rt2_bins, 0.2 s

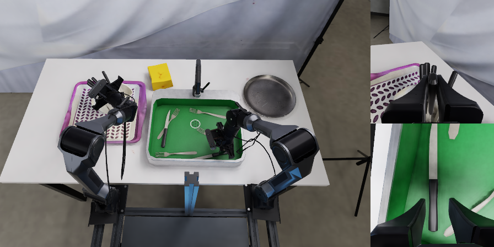R 194 -152 59, -13 15 -98, 97 21 -9, 31. L 418 347 213, 70 66 -27, 71 -65 27, 10. Camera -170 3 974, 47 -1 -88, -2 -100 0

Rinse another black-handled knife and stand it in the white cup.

0 128 128 128 128 128 128 174 128 128 126 128 128 128 255
